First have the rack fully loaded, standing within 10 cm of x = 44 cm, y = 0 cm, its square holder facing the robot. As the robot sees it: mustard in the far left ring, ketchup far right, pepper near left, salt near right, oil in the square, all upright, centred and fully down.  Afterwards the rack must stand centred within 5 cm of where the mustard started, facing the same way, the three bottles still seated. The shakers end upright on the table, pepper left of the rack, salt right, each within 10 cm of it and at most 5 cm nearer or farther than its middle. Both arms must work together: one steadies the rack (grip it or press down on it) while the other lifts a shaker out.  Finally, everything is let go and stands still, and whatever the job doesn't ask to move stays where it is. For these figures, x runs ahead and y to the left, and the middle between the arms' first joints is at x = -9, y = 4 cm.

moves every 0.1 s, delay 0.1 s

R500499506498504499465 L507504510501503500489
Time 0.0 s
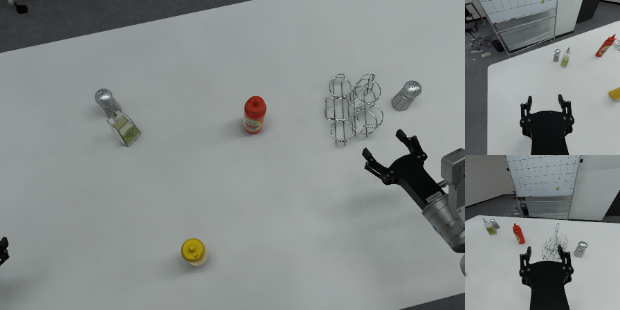C573 R570710318452525584587503549071e596690183 L390710273511557582599503485070e433693164

R499499512495508499465 L515508519501505499489
R496495516495509499476 L519510525501507499493
R496494518495510499494 L520510528501508499500e486497511
R496494518495510499500 L520510527501507499500e485496511
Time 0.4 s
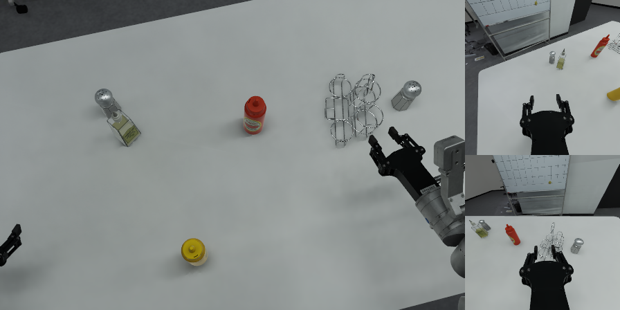C573 R571711325466535587594505534036e593694187 L398714284520555581597502475061e430694168

R495493518496510499500 L520511526501508499500
R495493518496510499500e493514522 L521510527502508499500
R495493518495510499500e493515525 L520509528502507499500
R495493518495509498500 L521510528501507499500
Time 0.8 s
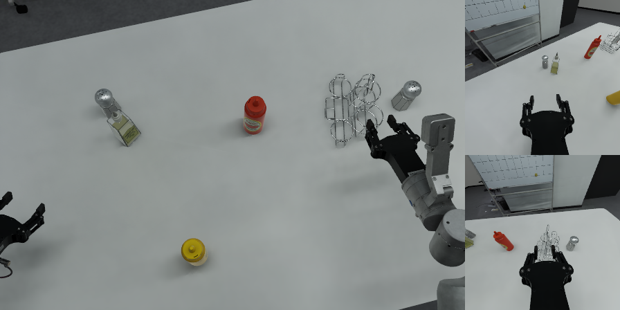C573 R570711331481544588598504519036e588700196 L407719295530553580594501465061e426694175

R495492520495510498500 L521510528501508499500
R495492520495510499500 L520510528502508499500
R494491520496510500500 L520510528502508499500
R495493519496510500500e480510536 L521510528501508499500e492499526
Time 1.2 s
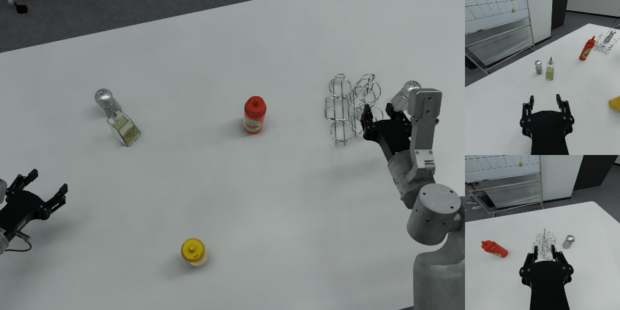C573 R570710337495551586600502505036e581705206 L414723305538551577590501456061e424695184

R494493519496509500500e482508536 L521510528501507499500e493499526
R496494515497507499500 L518509526501507499500
R495495511498505500500 L517508523501506499500
R497497508498503500500 L515506519501505499500
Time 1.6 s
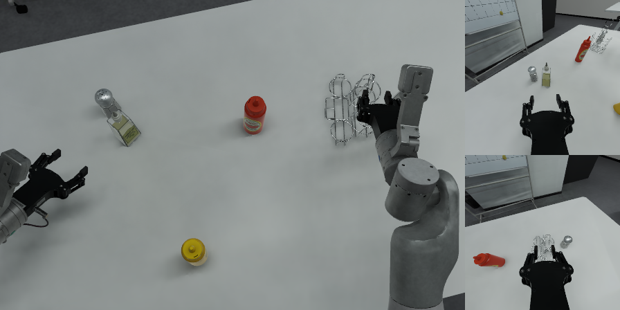C573 R569708343506556582600500493036e574708218 L422727316547549574584500446061e422695194

R497498507498502500500e502500513 L512505515501504499500
R499498505499502500500e507500510 L508503512501503499500
R500498503 L507503510501503499500
L506503508
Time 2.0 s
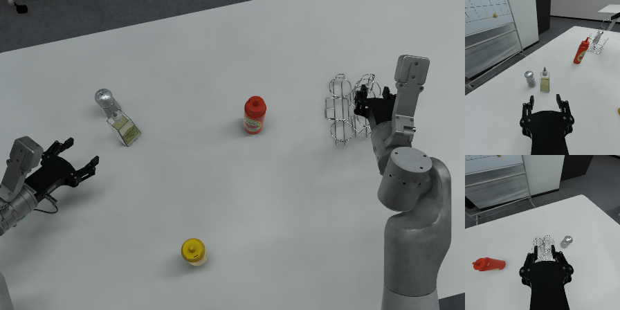C573 R568708344508557582600500491036e574708221 L425729321551547572582500442061e422695200

L506503507500502500500e495496506
Re514499502 L505502506e494495504
Re517499502 L502502504
R503500500 L502501504500501500500
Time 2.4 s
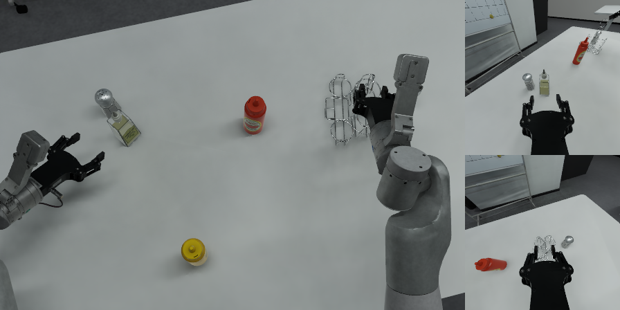C573 R568707345507557582600500491036e576708222 L427729323552547571581500441061e421695202

L503501504
L504501505501501500500
Re518498502 L503502503
Re518498502 L501501502
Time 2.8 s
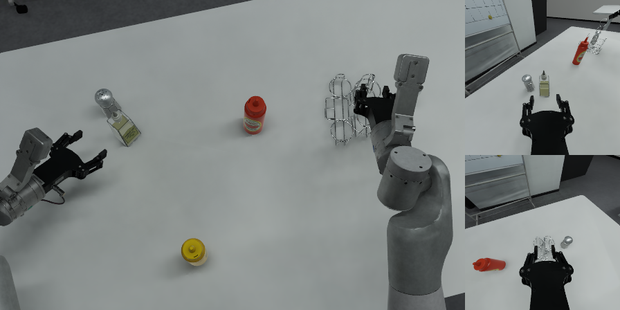C573 R568708344507557582600501491036e578707222 L428730324553547571580500440061e421694204

R502500500
hold
hold
hold
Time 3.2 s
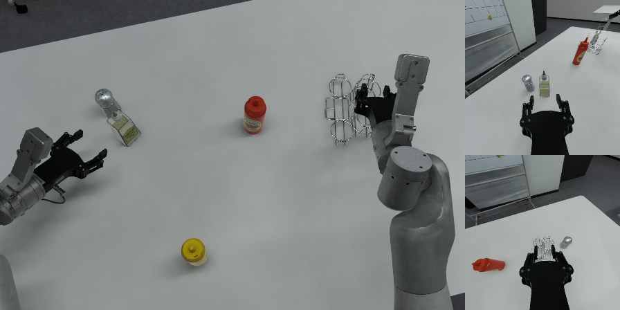C573 R568708344507557582600500491036e581707222 L428730324553547571580500440061e421694204

hold
hold
hold
hold
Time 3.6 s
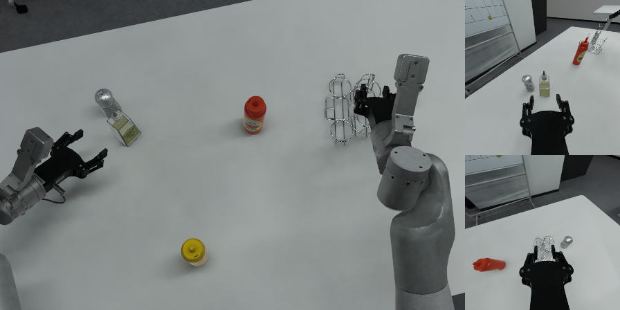C573 R568708344507557582600500491036e581707223 L428730324553547571580500440061e421694204

hold
R502506508
R503512517
R503514521
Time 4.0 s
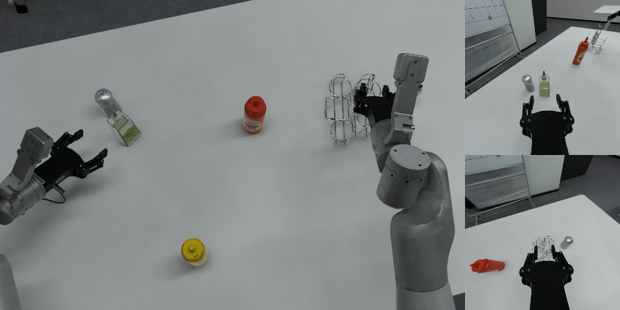C573 R569711347507558581600500491036e583707224 L428730324553547571580500440061e421694204

R503513522e516496517
R503512521e517495517
R505510520
R502504512500500499464 Le495497500
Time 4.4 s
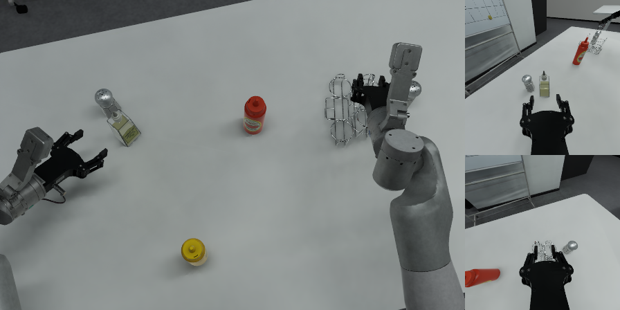C573 R570717356508558581600500491030e587705229 L428730325553547571580500440061e421694204

R500499504500500500464 Le495497500
R499498501500500500477 L498500499
hold
hold
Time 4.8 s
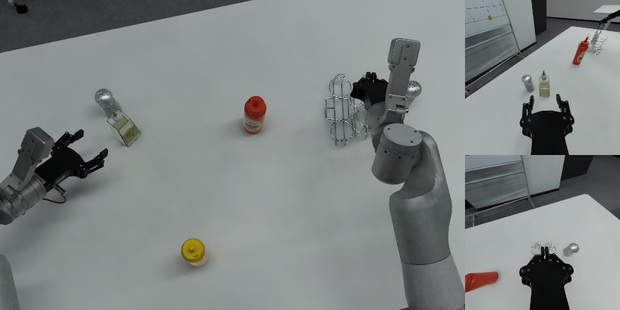C573 R570717356508558581600500491003e587705231 L428730324553547571580501440061e420694204

hold
hold
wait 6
R499492499
R498484498
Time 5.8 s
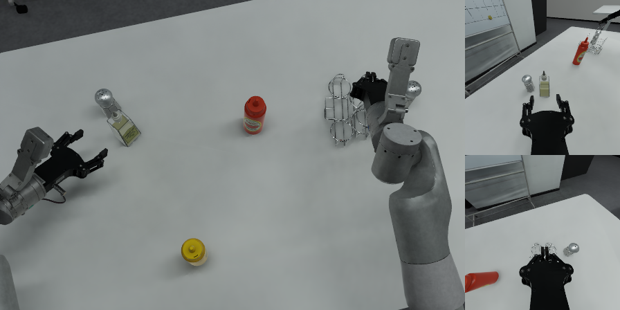C573 R569715356508558581600499491003e589705231 L428730324553547571580500440061e420694204

R489485494501493501498
R482491488501487501498e529492492
R479499480500484499498e539489486
R476501477501483498498
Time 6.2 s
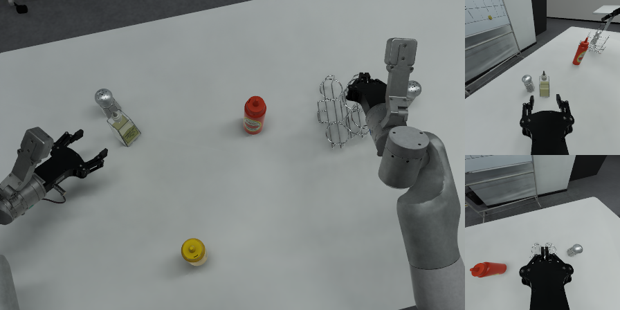C573 R561712351492557582600501509003e595703229 L428730324553547571580500440061e420694204

R484502483500489499498
R484502483499489499498
R475500479500484500498e534482494
R482501484500488500498e531483497
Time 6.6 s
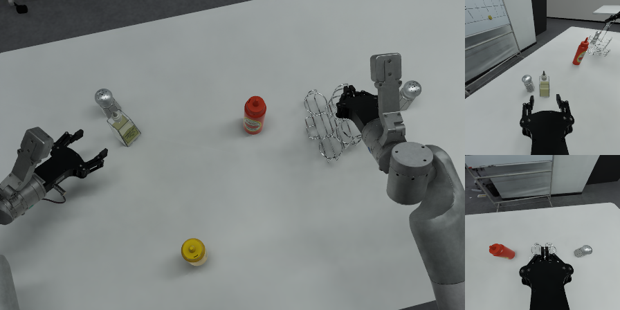C573 R553711344478557579597502526003e605699226 L428730324553547571580500440061e420694204

R485503484500488498498
R476501480500484499498 Le495496500
R483501483500489499498 Le495496500
R484501484500489499498
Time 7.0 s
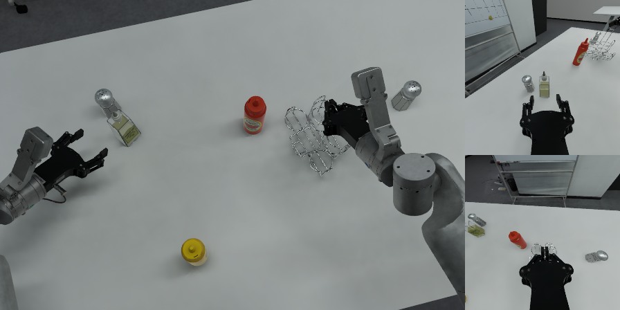C573 R546712338465557574591500542003e615692226 L428730324553547571580500440061e419693203

R475500479500484500498e523480504
R483500484500488500498e519483504
R484501484500488499498
R475501479500484500498
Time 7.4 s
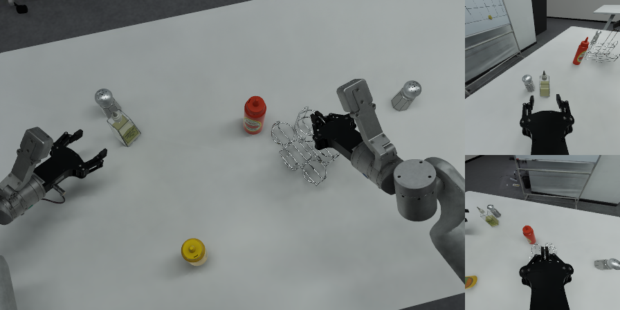C573 R537712331452557566581501559003e621686227 L428730324553547571580500440061e419693203

R482501484500489499498
R483500486500489499498
R475498481501484500498
R482498487501488500498
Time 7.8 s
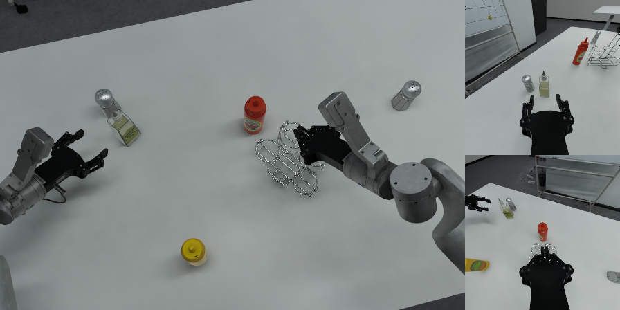C573 R527712322439557555567501574003e625682231 L428730324553547571580500440061e419693204

R482500490500488499498 L505505507500504500500
R473499487500484500498 L510509515500507500500
R468497490501481501498 L514510520499506499500
R469497495501481500498 L516510520499505499500
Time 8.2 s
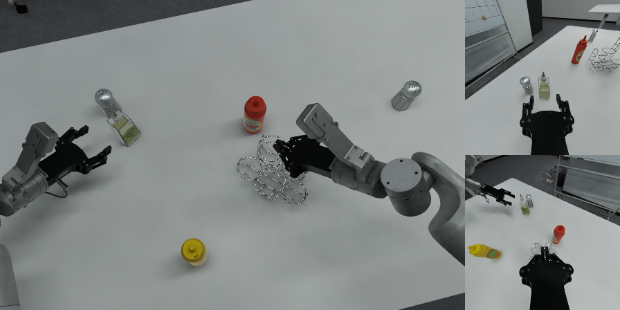C573 R516713316427558537546501589003e624679240 L432734330558547566575500434061e420692212

R469497500501482500498 L517511518500503500500
R467495504502482501498 L516510516
R465494509502481501498 L515510514
R465494512501481501498 L514509513
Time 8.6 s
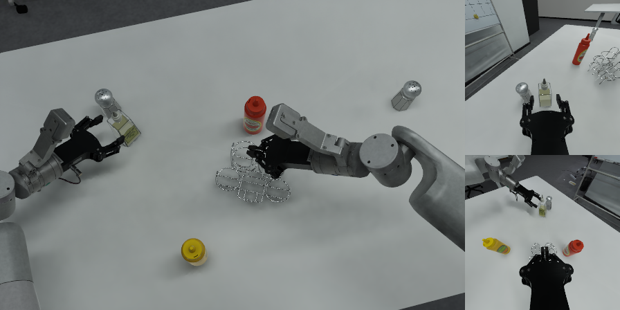C573 R503714315420558515519501598003e617679254 L437738336559547566574500433061e423691219

R464492515501481501498 L509505507500501499460
R463493515501482501498 L504502502500501499460
R477493512501490501498 L501501500500500500471
R478494510501490501498 L502501500500500500483
